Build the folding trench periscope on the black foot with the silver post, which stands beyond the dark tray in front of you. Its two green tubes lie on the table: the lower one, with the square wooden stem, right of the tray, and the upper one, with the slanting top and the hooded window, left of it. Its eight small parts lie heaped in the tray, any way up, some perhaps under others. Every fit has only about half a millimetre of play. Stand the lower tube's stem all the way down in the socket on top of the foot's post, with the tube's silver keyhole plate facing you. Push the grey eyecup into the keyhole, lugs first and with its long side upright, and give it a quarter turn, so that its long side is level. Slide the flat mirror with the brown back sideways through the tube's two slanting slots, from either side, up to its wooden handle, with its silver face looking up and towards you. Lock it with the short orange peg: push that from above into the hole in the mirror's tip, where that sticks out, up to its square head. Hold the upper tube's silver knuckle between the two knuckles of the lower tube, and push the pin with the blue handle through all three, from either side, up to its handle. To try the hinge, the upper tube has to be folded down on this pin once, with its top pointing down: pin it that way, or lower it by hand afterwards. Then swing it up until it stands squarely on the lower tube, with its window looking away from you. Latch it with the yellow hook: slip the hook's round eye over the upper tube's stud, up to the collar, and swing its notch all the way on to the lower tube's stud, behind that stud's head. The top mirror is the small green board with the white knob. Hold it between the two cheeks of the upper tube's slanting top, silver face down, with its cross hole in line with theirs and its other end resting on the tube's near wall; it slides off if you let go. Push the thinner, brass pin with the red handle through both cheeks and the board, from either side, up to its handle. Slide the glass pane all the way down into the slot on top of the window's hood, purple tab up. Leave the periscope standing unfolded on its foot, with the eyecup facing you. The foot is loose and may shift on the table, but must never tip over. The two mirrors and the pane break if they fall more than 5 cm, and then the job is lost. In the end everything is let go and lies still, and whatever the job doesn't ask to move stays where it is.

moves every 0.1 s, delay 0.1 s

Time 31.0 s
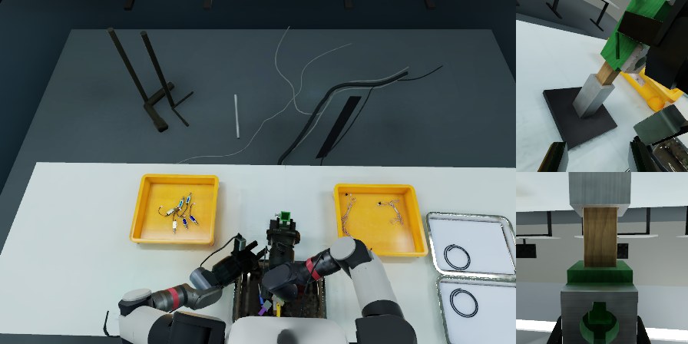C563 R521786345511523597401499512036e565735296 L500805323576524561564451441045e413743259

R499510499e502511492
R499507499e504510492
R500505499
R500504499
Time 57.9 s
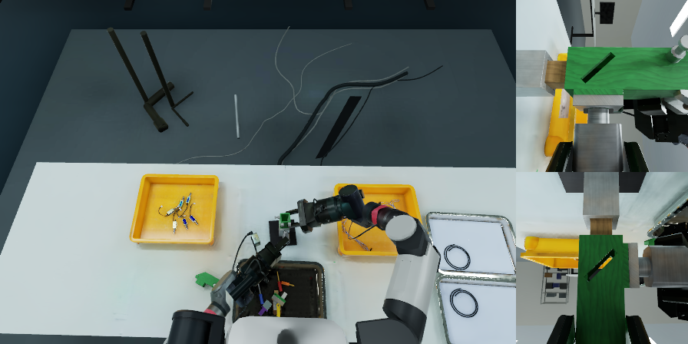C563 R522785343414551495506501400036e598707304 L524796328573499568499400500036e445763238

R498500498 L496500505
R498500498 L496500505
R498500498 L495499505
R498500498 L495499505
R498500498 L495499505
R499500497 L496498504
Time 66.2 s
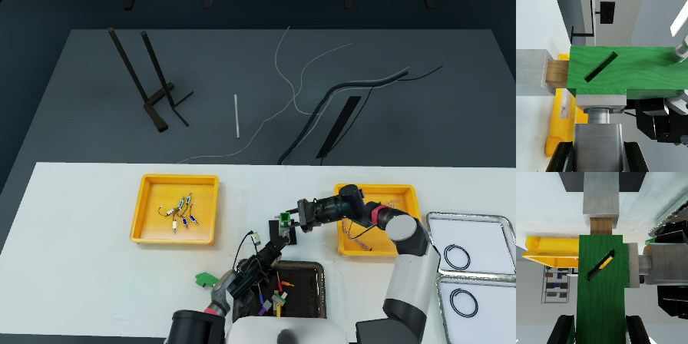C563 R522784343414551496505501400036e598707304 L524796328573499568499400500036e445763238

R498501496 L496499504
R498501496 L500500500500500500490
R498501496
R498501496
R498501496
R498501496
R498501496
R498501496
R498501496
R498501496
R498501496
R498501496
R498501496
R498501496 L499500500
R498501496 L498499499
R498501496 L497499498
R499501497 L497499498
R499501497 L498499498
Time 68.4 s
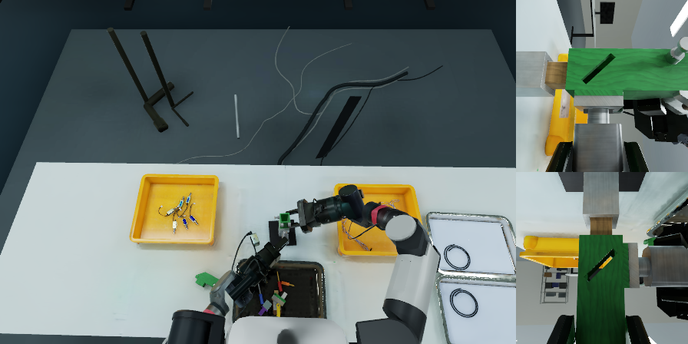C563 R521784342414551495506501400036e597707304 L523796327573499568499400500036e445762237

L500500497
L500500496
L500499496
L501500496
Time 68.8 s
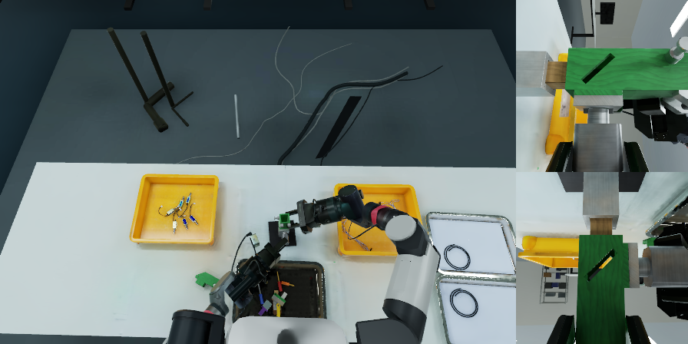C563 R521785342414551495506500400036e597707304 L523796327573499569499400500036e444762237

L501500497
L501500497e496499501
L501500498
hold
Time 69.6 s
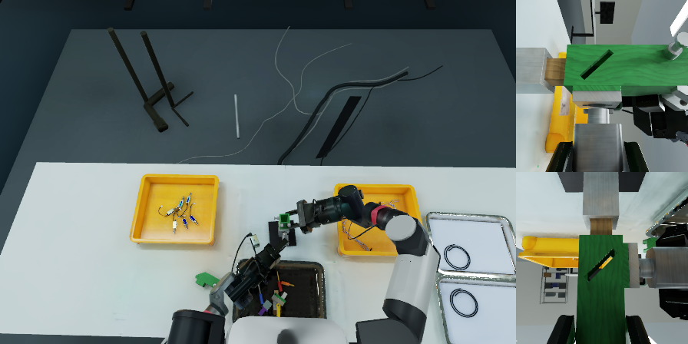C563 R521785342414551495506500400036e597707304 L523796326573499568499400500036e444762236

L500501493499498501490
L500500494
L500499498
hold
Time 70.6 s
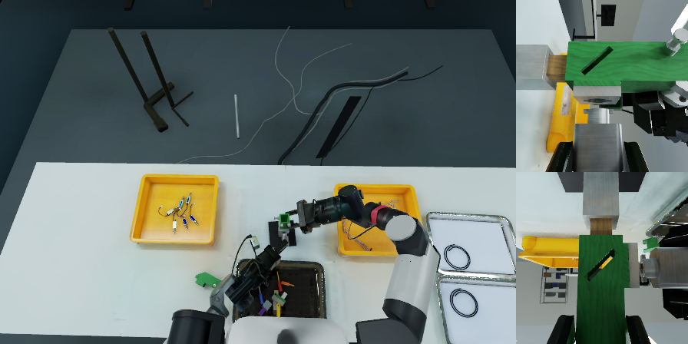C563 R521785342414551495506500400036e597707304 L523796325572500569500400500036e444762235

L499501505
L499501505
L499501504
L499501504
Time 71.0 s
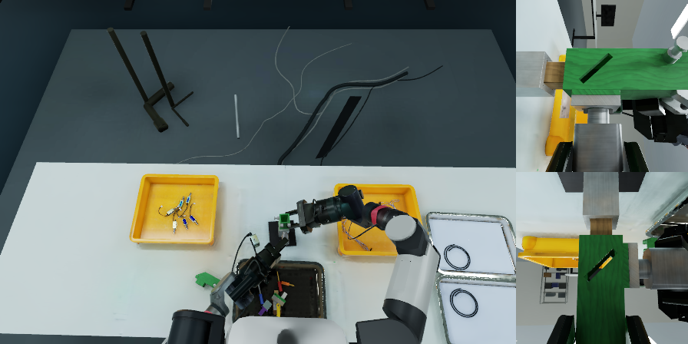C563 R521785342414551495506500400036e597707304 L523796327572500569500400500036e444762236

L499501504
L498501503e497500506
L498501502
L498501502
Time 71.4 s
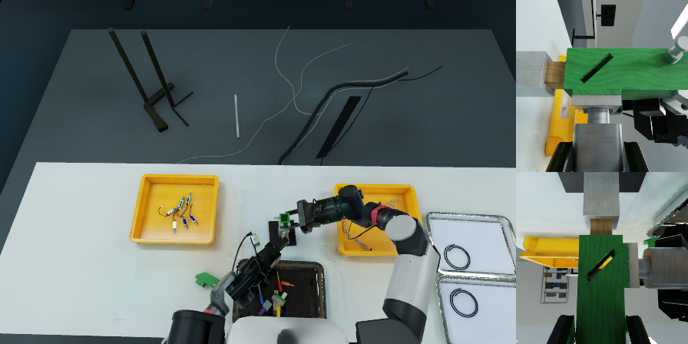C563 R521785342414551495506500400036e597707304 L523796327572500569499400501036e444762237

L498501502
L498501502
L498501502
L498501502
L498501503
L498501504
L500500504
L499500504
L499500504
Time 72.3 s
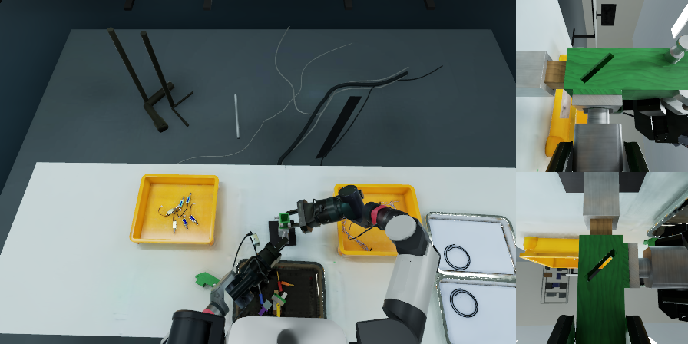C563 R521785342414551495506500400036e597707304 L524796327572500569500400501036e443762238

L499500504
L498499504
L498499503
L498500503
L498500503
L498499503
L498499503
L498500503
L498500503
L497500503
L497499503
L497499503
L497499503
L497499504
L498499504
L498499504
L498499504
L499499504
L498500504
L498500504
L498500503
L498501503
L497501503
L497500504
L496500504
L496500505
L496499505
L496499504
L496499504
L496498504
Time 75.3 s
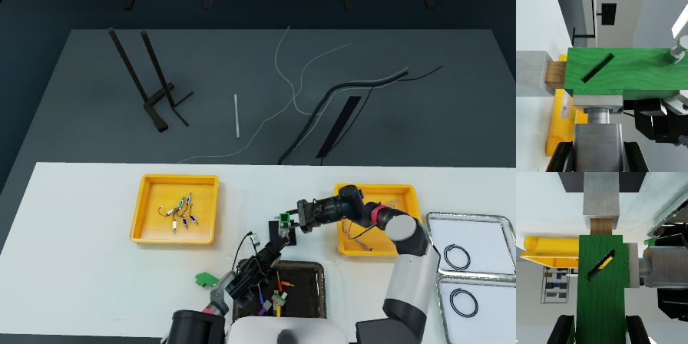C563 R521785342414551495506500400036e597707304 L524796327572500569500400501036e443762238

L497498504
L497498504
L498498504
L498499504
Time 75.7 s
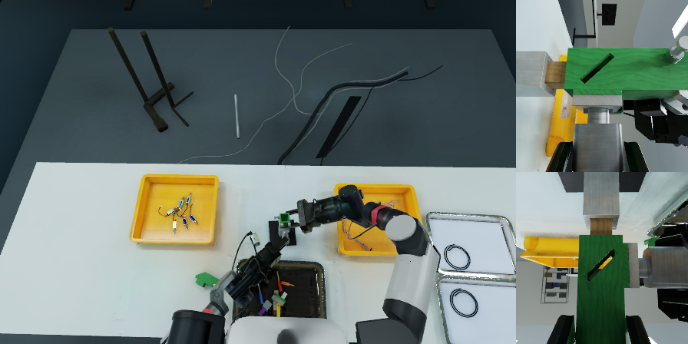C563 R521785342414551495506500400036e597707304 L524796327572501569500400501036e443762238

L499499504
L499499504
L499500504
L498500504
L498500504
L497500504
L497500504
L497501504
L496501504
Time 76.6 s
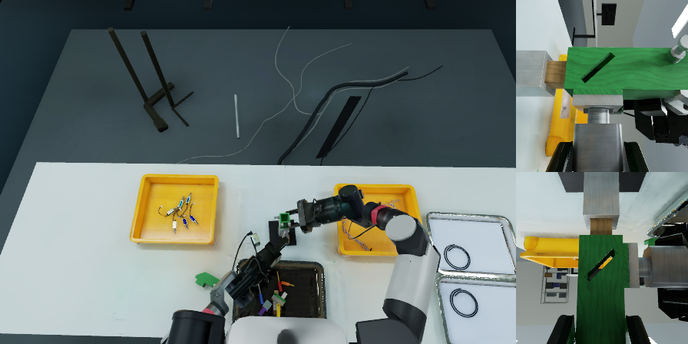C563 R521785342414551495506500400036e597707304 L524796327572500569500400501036e443762238

L496500504
L495500504
L495500504
L495499504
L496499505
L496498505
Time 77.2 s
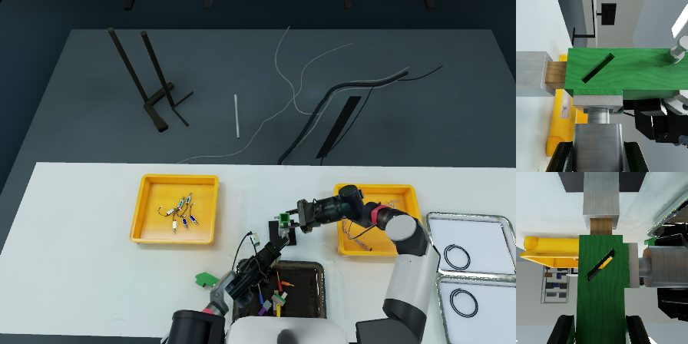C563 R521785342414551495506500400036e597707304 L523796327572500569500400501036e443762238

L497498505
L497498504
L498498504
L498498504
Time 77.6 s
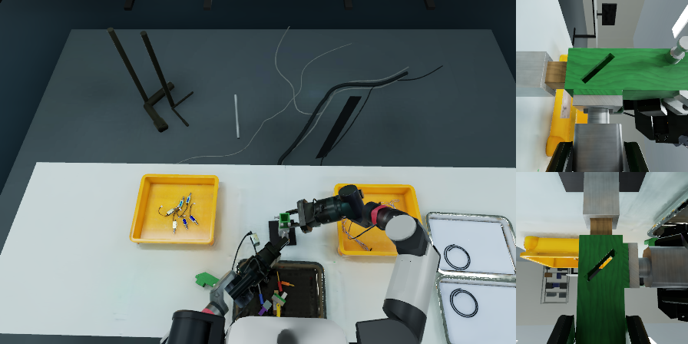C563 R521785343414551495506501400036e597707304 L523796327572501569500400501036e443762238

L498499504
L499499504
L499499504
L499500504
L498500504
L498500504
L497500504
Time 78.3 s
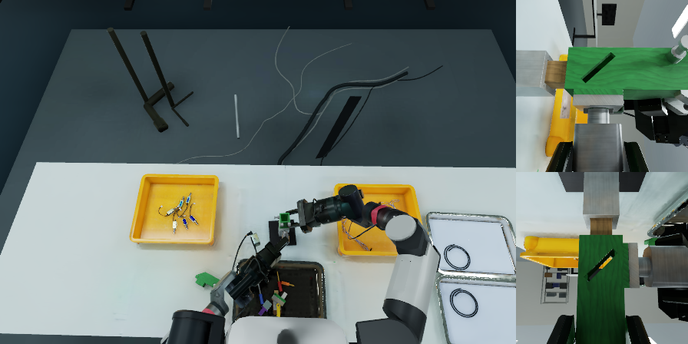C563 R521784343414551495506501400036e597707304 L524796327572500569500400501036e443762238

L497500504
L496500504
L496500504
L496500504
L495500504
L495499505
L495499505
L496498505
L496498505
L497498505
L497498504
L498498504
L498498504
L499498504
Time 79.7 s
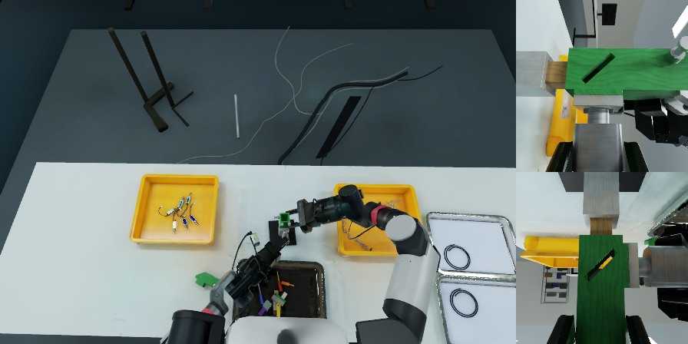C563 R521784343414551495506501400036e597707304 L524796328572501569500400501036e443762238

L499499504
L499499504
R500500498 L498499504
R500500498 L498500504
R500500498 L498500504
R500500498 L498500504
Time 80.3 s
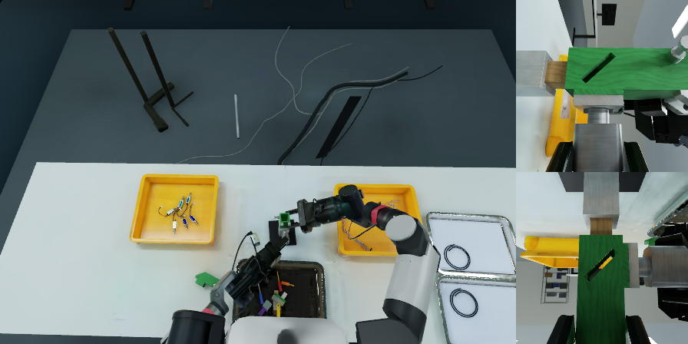C563 R521784343414551495506501400036e597707304 L524796328572500569500400501036e443762238

R500500498 L497500504
R500500498 L496500504
R500500498 L496500504
R500500498 L496500504
R500500498 L496500504
R500500498 L495499504
R500501498 L495499505
R500501498 L496498505
R500501498 L497498505
R500501498 L497498504
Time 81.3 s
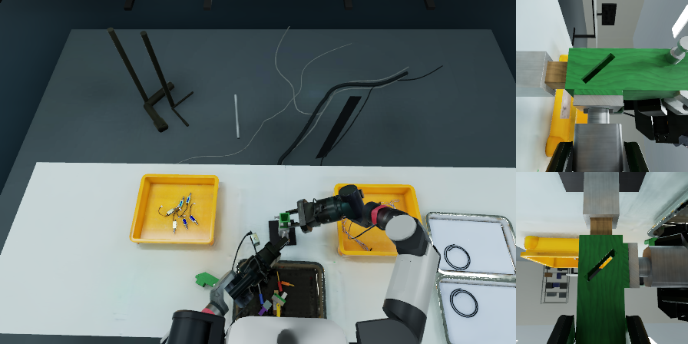C563 R521784343414551495506501400036e597707304 L523796328572500569500400501036e443762238

R500501498 L497498504
R500501498 L498498504
R499501498 L498499504
R499501498 L499499504
R499501498 L499500504
R499501498 L499500504
R499501498 L498500504
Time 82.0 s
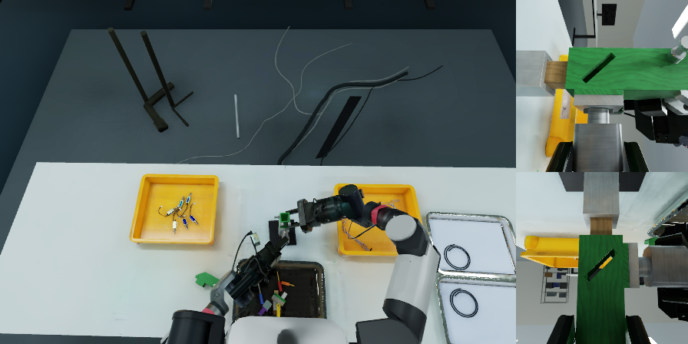C563 R521784343414551495506501400036e597707304 L524796328572500569500400501036e443762238

R499501497 L498500504
R499501498 L497501504
R500501498 L497501504
R500501498 L496500504
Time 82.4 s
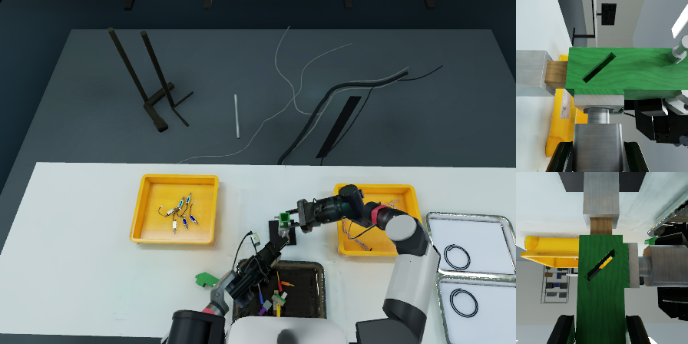C563 R521784343414551495506501400036e597707304 L524796328572500569500400501036e443762238

R499501498 L496500504
R499501498 L496500504
R500501498 L495500504
R500501498 L495500504
R500501498 L495499504
R500501498 L496499504
R500501498 L496498504
R500501498 L497498504
R500501498 L497498504
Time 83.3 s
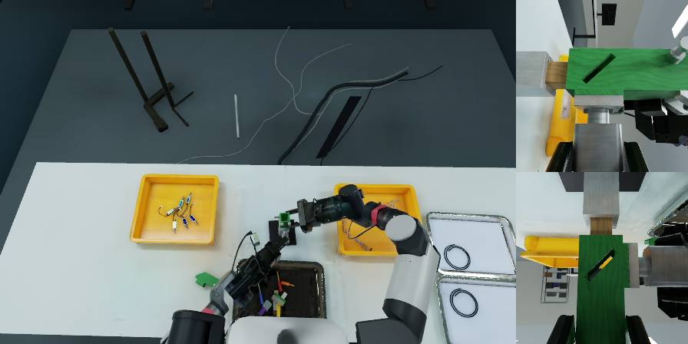C563 R521784343414551495506501400036e597707304 L523796328572501569500400501036e443762238

R500501498 L498498504
R499501497 L498498504
R499501497 L498499504
R500501498 L499499504
R500501498 L499499504
R500501497 L499499504
R499501497 L498500504
R499501497 L498500504
R499501497 L498500504
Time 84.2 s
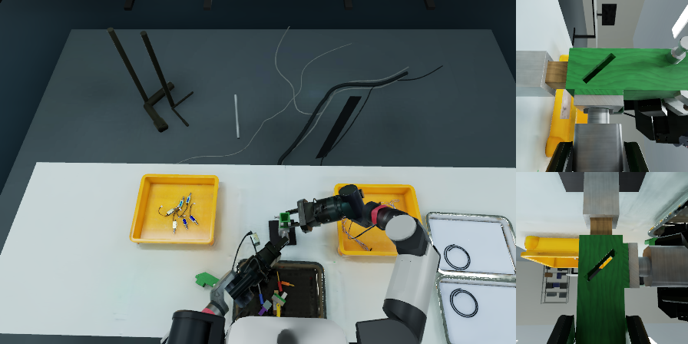C563 R521784343414551495506501400036e597707304 L524796328572500569500400501036e443762238

R499501497 L497500504
R499501497 L497500504
R499501497 L497500504
R499501497 L496500504
R499501497 L496500504
R499501497 L496499505
R499501497 L496499505
R499501497 L496498505
R499501497 L496498504
R500501497 L497498504
R500501497 L497498504
R500501497 L498498505
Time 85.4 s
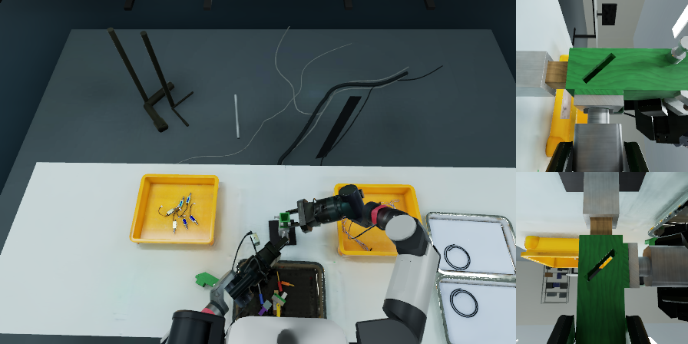C563 R521784343414551496506501400036e597707304 L524796328572501569500400501036e443762238

R500501497 L498498505
R500501497 L498498504
R500501497 L499499504
R500501497 L499499504
R499501497 L498499504
R499501497 L498500504
R500501497 L498500504
R500501497 L497500504
R499501497 L497500504
R499501497 L496500504
R499501497 L496500505
R499501497 L496500505
R499501497 L500500505
R499501497 L500500505
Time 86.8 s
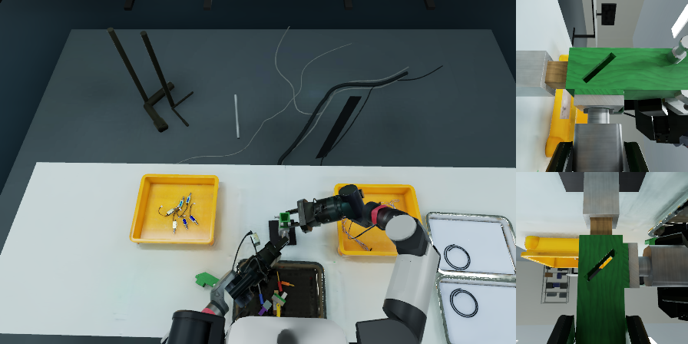C563 R521784343414551496506501400036e597707304 L524796328572500569500400501036e443762239

R499501497 L499500505
R499501497 L498499504
R499501497 L498499504
R499501497 L498499504
R499501497 L498499504
R499501497 L498500504
R499501497 L498500504
R499501497 L498499504
R499501496 L497499504
R499501496 L497499504
R499501497 L498499504
R499501497 L497499504
R499501497 L497500504
R499501496 L497500504
R499501496 L497499505
R499501497 L497499505
R499500497 L500500500
R499500496
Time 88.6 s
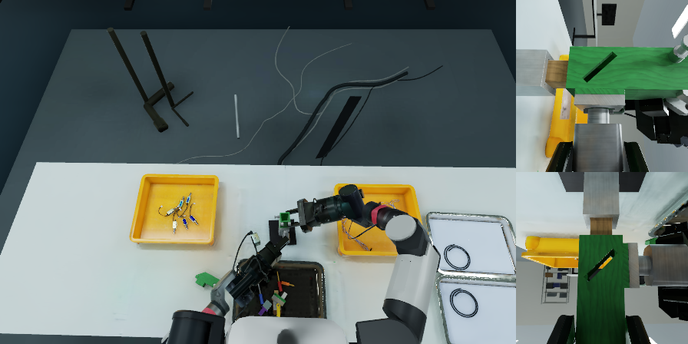C563 R521784343414551496506501400036e597707304 L524796328572500569500400501036e444762239

R499501497
R500501498
R499501498
R499501497
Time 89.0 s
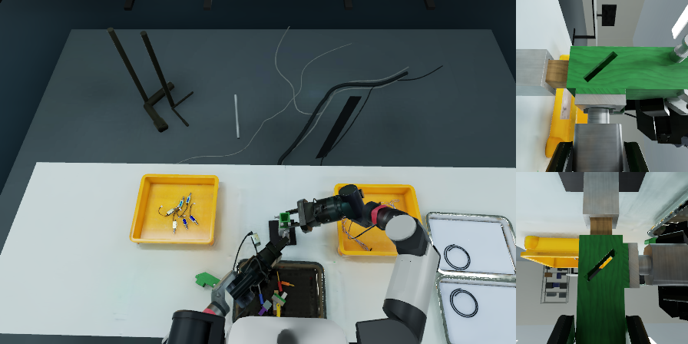C563 R521784343414551495506501400036e597707304 L524796328572500569500400501036e444762238

R499501497
R499501498
R500500498
R500500497
R499501497
R499501498
R499501498 L498499501500501500490
R499501498 L497499500
R500501498 L497499499
R500501498 L498499499
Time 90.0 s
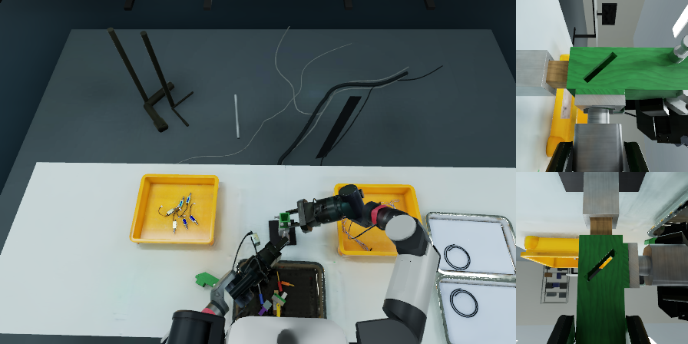C563 R521784343414551495506501400036e597707304 L524796328573501569500400501036e443762239

R499501498 L498499498501501499490
L497499498
L498501498
L499502498
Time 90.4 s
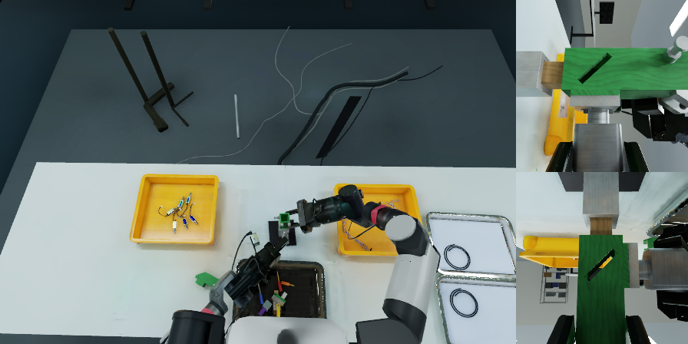C563 R521784342414551495506500400036e597707304 L523795327573499568499400499036e443762238

L499501497
L499501496
L500500496
L500500496
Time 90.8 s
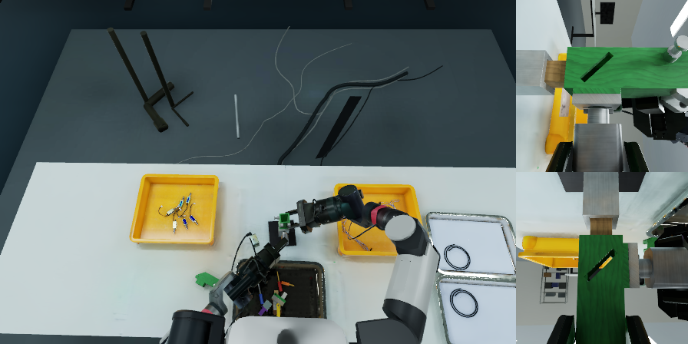C563 R521785342414551495506500400036e597707304 L523796326573499568499400500036e442762238

L500500497
L500501498
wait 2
L501501500500496500490
L502502501499491501490
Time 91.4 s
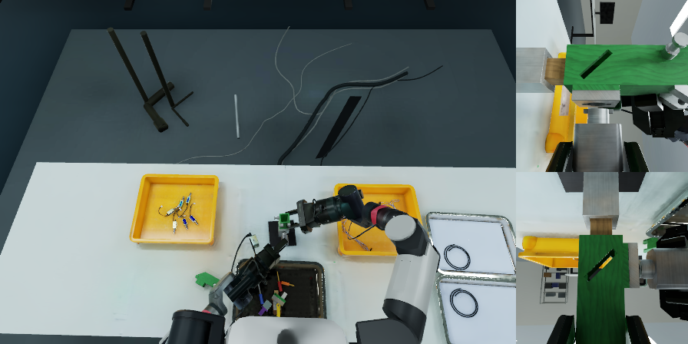C563 R521785342414551495506500400036e597707304 L523796326572499569499400500036e443762236

L503501502499490500490
L502500502499492499490
L500500502499495499490
L500501501
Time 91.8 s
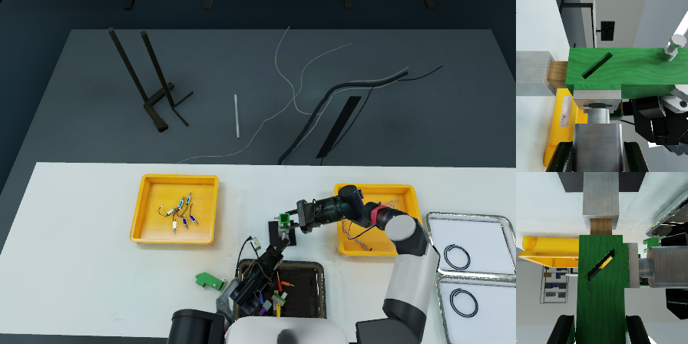C563 R521785342414551495506500400036e597707304 L524796326564500577500400500036e450763231

hold
Le496500504
Le496500504
hold
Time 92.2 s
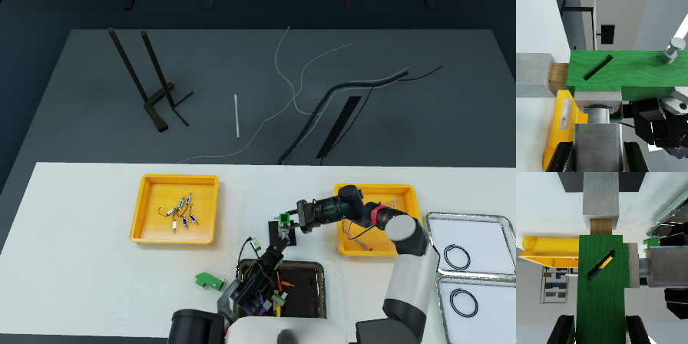C563 R521785342414551495506500400036e597707304 L524796327563500578499400500036e450763231

hold
hold
hold
hold
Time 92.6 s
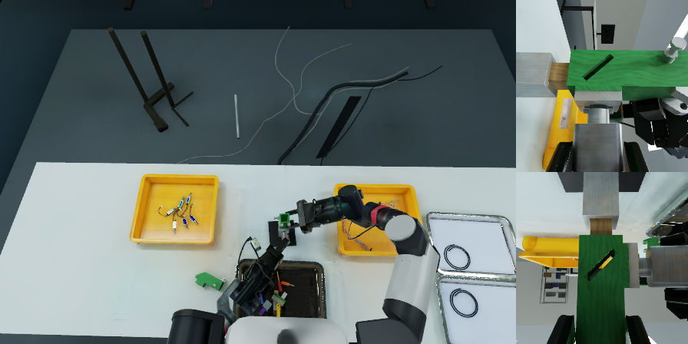C563 R521785342414551495506500400036e597707304 L524796327563500578499400501036e450763231

hold
hold
hold
L499500501
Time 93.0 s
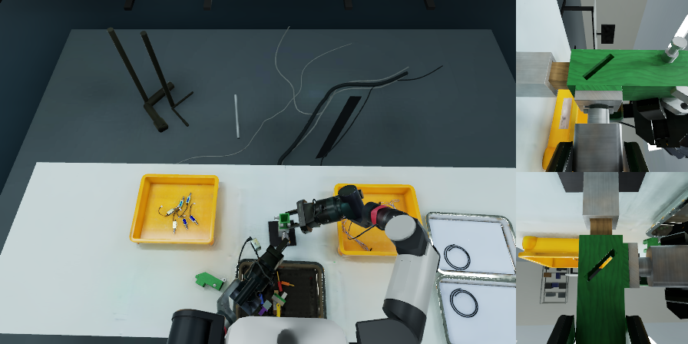C563 R521785342414551495506500400036e597707304 L524796327563500578499400501036e450763231

L499500502
L500500502
L500500502
L500500502
L500500502
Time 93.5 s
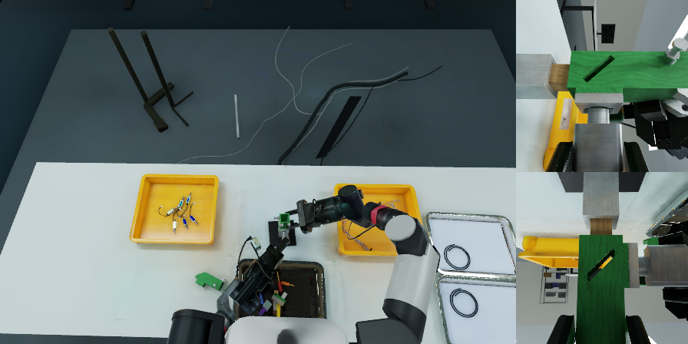C563 R521785342414551495506500400036e597707304 L524796327563500577500400501036e450763232

L500500502500501500490
L501500502e493500508
hold
hold
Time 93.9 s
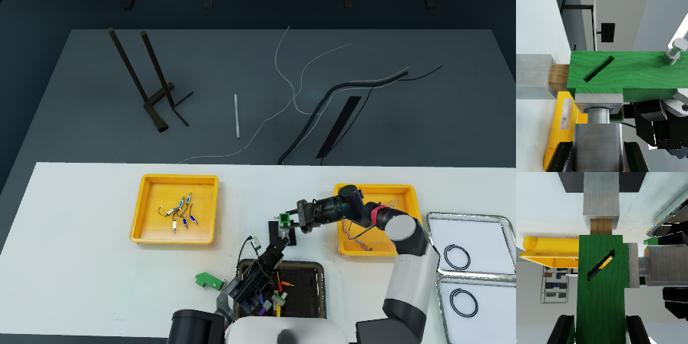C563 R521785342414551495506500400036e597707304 L524796327564500577500400500036e448763233

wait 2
L500499500
hold
L500499500500501500490
L500498500
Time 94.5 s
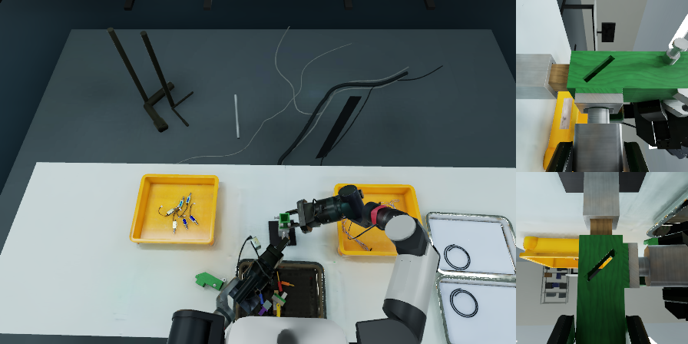C563 R521785342414551495506500400036e597707304 L524796327564500577500400501036e448763234

L500498500500502499490
L499498500500503499490
L499498501
L499499501500503500490
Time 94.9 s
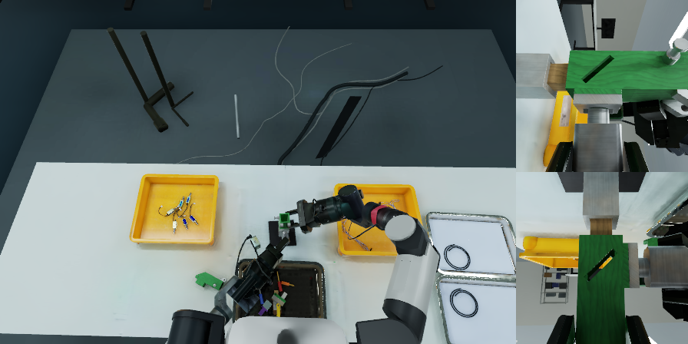C563 R521785342414551495506500400036e597707304 L524796327566500575500400501036e446762235

hold
hold
hold
hold
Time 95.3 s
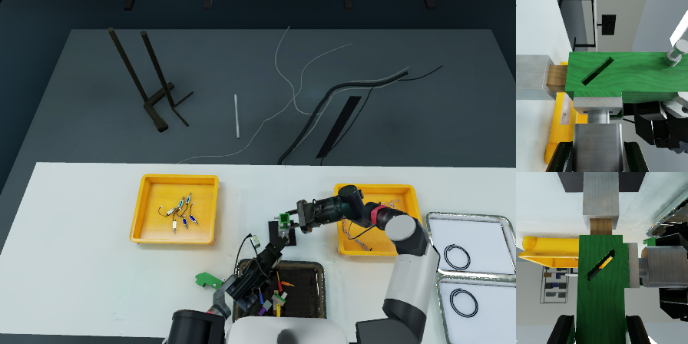C563 R521785342414551495506500400036e597707304 L523796328568500573500400501036e444762237

L500500501501502499490
L499500501501504499490
L499500502501504500490
L499500502500504500490
L499500503500503500490
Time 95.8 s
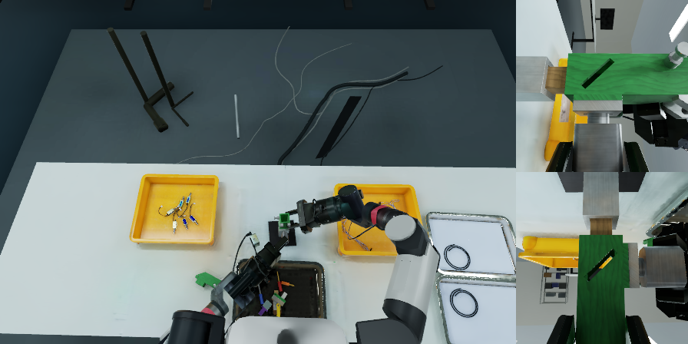C563 R521785342414551495506500400036e597707304 L523796328571499570499400500036e442762240

L499500504
L500500505
L500500505
L499499503
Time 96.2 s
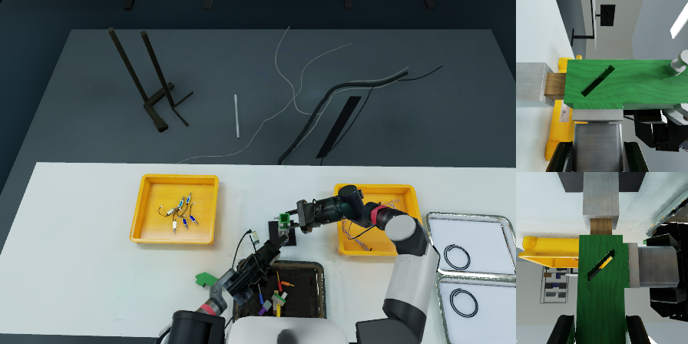C563 R521785342414551495506500400036e597707304 L523796330572500569499400500036e441762242

L499499502
L499499502
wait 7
L500500502500500508490
L499501502499500517490
L499501501498500526490
